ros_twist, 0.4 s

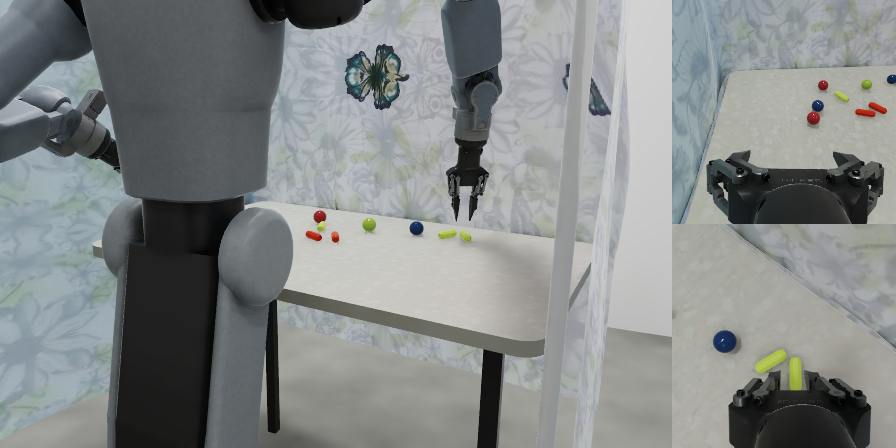R 621 -272 55, 17 8 -98, 49 -87 1, 29. L 304 319 134, 78 -24 -57, -28 -96 2, 103. Camera -705 -553 350, 89 40 -23, 41 -91 0

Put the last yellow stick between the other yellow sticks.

right_twist: {linear: {x: -0.031, y: 0.123, z: 0.044}, angular: {x: 0.06, y: -0.09, z: -0.09}}
right_gripper: {position: 0.030}
left_twist: {linear: {x: 0.000, y: 0.000, z: 0.000}, angular: {x: 0.00, y: 0.00, z: 0.00}}
left_gripper: {position: 0.103}
